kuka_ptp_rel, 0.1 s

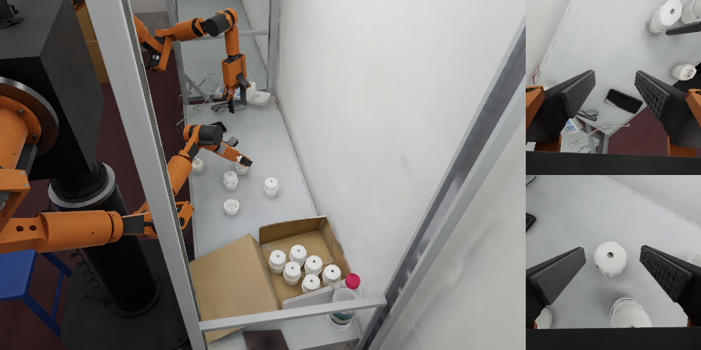R joints 139 -115 -148 -49 15 57 22, 447 229 67, 48 42 -77, 65 -76 0, 71. L joints -116 -63 124 -111 -40 112 6, 459 396 172, 3 -4 -100, -77 -64 0, 54. Camera 331 -744 1008, 13 68 -72, 98 -18 1

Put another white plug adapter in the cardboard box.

R: PTP_REL {A1 -0.24, A2 0.06, A3 0.09, A4 0.40, A5 -0.13, A6 -0.38, A7 -0.20}
R: GRIP(72.6)
L: GRIP(54.9)
